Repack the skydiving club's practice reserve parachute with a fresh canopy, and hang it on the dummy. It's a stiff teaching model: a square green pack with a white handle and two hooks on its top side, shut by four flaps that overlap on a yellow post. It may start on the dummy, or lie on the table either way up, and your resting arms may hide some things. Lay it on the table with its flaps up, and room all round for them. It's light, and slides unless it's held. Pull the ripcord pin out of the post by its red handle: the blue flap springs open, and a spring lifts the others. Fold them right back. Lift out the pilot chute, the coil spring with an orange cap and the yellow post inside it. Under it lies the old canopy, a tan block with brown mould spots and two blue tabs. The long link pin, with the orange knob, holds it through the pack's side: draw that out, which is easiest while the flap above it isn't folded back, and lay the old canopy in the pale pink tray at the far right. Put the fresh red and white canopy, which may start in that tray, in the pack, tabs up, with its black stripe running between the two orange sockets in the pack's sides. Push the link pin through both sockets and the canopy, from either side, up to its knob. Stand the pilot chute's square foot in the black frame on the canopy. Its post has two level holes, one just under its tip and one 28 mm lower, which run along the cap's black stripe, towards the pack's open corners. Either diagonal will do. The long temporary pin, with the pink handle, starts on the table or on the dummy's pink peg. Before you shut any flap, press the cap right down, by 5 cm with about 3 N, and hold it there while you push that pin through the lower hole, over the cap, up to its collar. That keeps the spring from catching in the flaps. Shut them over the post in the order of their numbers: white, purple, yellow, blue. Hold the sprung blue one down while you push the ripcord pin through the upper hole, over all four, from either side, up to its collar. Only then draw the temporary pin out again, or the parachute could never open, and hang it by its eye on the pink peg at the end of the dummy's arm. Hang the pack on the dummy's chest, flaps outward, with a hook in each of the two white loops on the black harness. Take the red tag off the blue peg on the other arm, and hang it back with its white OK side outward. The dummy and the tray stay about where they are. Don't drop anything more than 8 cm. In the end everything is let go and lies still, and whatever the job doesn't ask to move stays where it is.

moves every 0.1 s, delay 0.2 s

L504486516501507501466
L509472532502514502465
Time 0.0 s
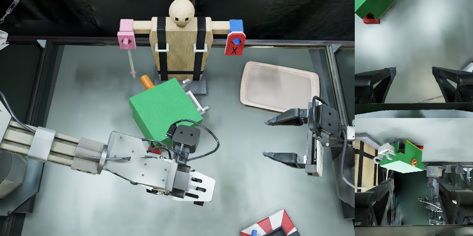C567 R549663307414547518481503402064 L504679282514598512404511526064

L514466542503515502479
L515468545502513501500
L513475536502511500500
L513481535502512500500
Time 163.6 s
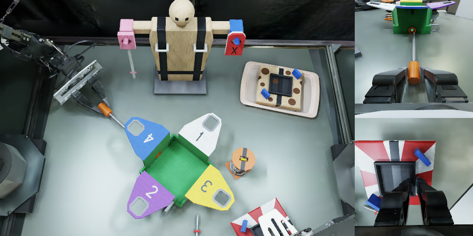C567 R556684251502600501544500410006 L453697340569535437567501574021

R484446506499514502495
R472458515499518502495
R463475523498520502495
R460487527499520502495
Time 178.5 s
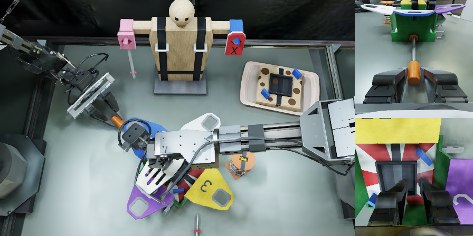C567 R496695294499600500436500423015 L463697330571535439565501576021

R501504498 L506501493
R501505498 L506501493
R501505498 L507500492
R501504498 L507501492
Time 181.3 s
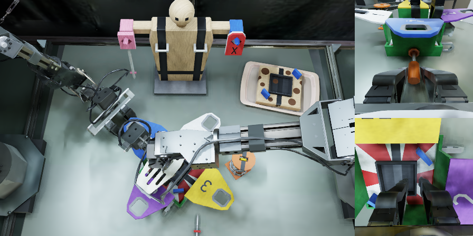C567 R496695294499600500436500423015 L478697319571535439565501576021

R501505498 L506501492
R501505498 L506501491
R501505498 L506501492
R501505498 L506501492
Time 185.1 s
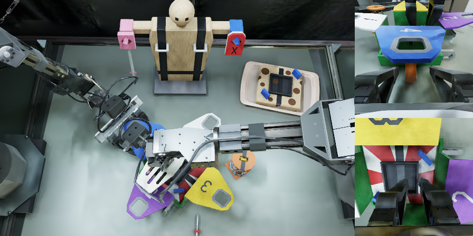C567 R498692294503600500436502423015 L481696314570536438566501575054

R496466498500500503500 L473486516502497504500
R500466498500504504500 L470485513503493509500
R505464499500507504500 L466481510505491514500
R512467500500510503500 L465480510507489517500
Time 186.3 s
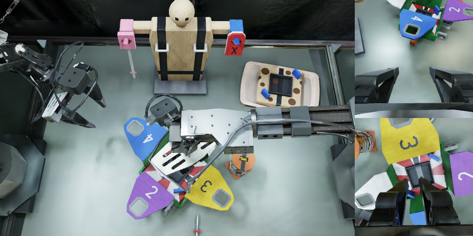C567 R509676296501600500416501446015 L453677327562574474533505594054

R520492503499513501500 L484488507510482509500
R520492503499514501500 L488489508511482507500
R520492503500514501500 L491489509511482506500
R520492503500514501500 L495490509511482505500
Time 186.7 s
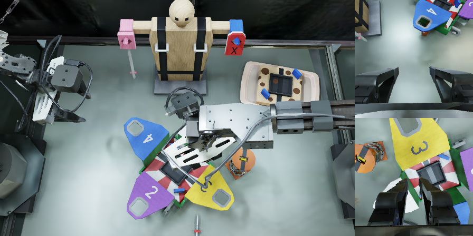C567 R516674297501600500408501461015 L447671329556583497510496599054

R521493502500513501500 L498490509512481504500
R521494504500513501500 L500490510513482502500
R521494504500513501500 L500490511513483501500
R521495503500514501500 L500490511513483500500
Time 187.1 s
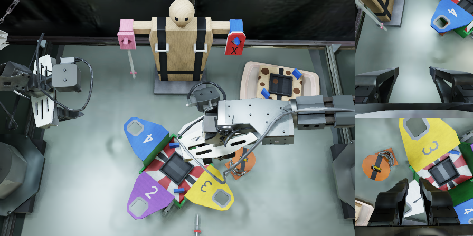C567 R523673298501600500403501478015 L445667332549584522484484597054

R520495503500514501500 L500489511514483500500
R520496503500513500500 L502488511514484498500
R521496503500513500500 L501488511515484498500
R521496504500514500500 L502489511514484497500
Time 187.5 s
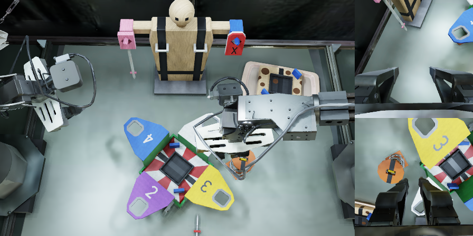C567 R530671300500600500400500494015 L445662334543579544459473587054

R521496504500514500500 L504490510514485496500
R521501503500513500500 L507490511514485496500
R520507503500512500500 L509491510514485495500
R514516501500508500500 L512491509515485494500
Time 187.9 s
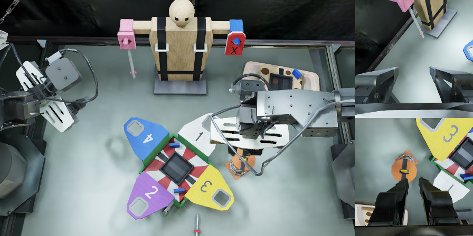C567 R537670301500600500401500512015 L445658337536568564438466571054

R508525501500504500500 L516489509515485493500
R504518500 L520487509515486491500
R502511500 L522488508514487490500
R502506500 L524489508514487489500
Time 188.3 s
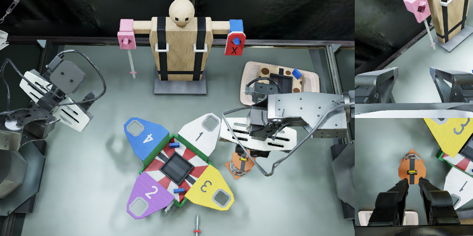C567 R541675302498600500402498520015 L448655340527554580421464550054

R502506499 L525489507514487489500
R502505499 L527489507515488488500
R502505499 L528490507515488488500
R502505500 L529491507515489487500
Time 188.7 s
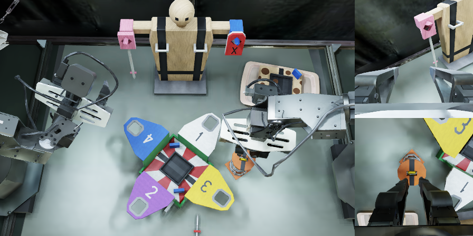C567 R541676302498600500402498520015 L455652342518538591409472530054

R502505499 L531491506514489487500
R502505499 L531492506514489486500
R503505500 L530493507513490487500
R502505499 L521495506510493492500
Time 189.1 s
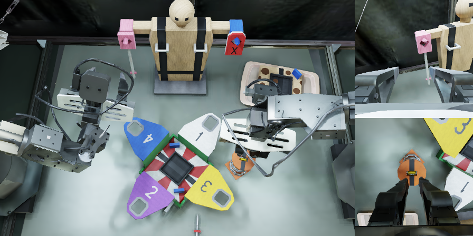C567 R541676302498600500402498520015 L464650344508521598402485512054

R502505499 L514497510506496496500
R502505500 L508497515504498497500
R502505499 L506498517503498498500
R502505499 L505498515503499498500
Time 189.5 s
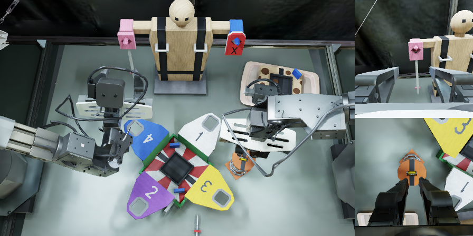C567 R541676302498600500402498520015 L471649345503511599400495503054

R502505500 L505499513503499499500
R502505500 L505498512503499499500
R502505499 L505498512
R502504499 L505498512502499498500
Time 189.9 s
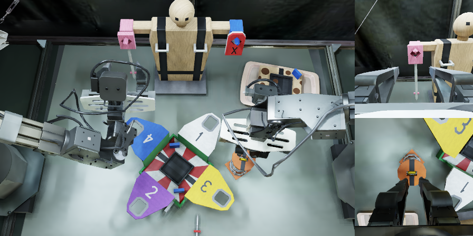C567 R541676302498600500402498520015 L471649349501509600400497501054

R502504499 L505498510
R502503499 L504498508
R502503499 L503498505
R502503500 L503499504
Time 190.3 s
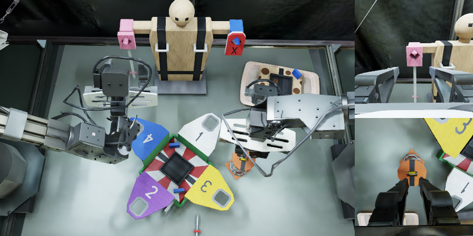C567 R541676302498600500402498521015 L472649351500508600400498500054

R502503500 L503499504
R502503499 L503499504
R502503499 L502498504
R502503500 L503498504
R502503499 L502498503
R501502499 L502499503
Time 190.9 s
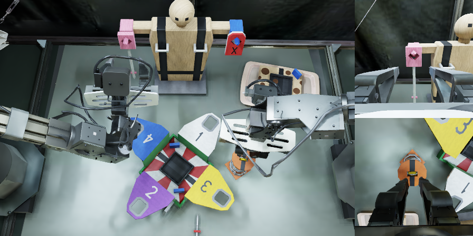C567 R541676302499600500402498521015 L473649351500508600400499500054

L501499503
L501499503
L501499502
L501499502
L501499502
L501499502
L501499502
L501499502
L501499502
hold
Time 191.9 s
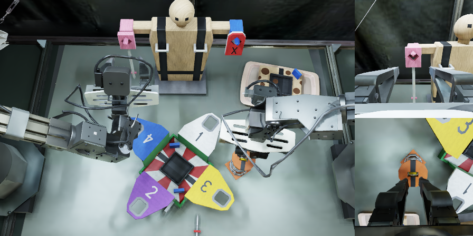C567 R542677302499600500402499521015 L473649352500507600400499500054

hold
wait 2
R500500500500500500517 L500501506
R500500500500500500517 L500501513
R501507500500500500509 L499501517
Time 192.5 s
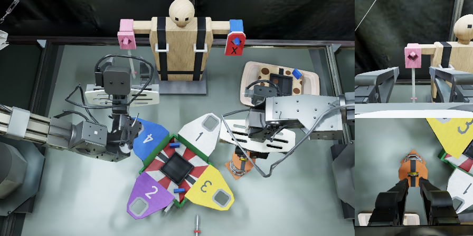C567 R542677302499600500402499521019 L473649352500507600400499500054

R502515499 L500501518
R501512500 L500500511
R500512500 L501500510
R500513500 L501500509
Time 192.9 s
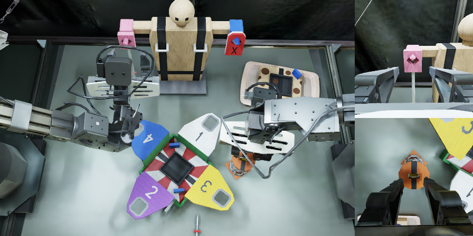C567 R542680302500600500402500521032 L473649358500507600400498500054

R500513500 L500500510
R500509500 L500500507
R500507500 L500500505
R500508500 L500499506
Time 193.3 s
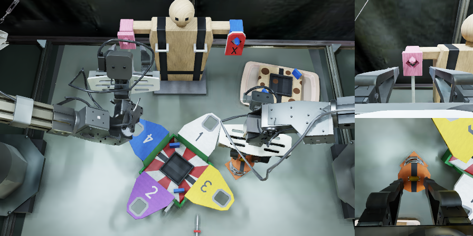C567 R542684302500600500402500521032 L473649361500507600400498500054

R501509500 L500500506
R500509500 L500500507
R500510500 L500500507
R500507500 L500500505
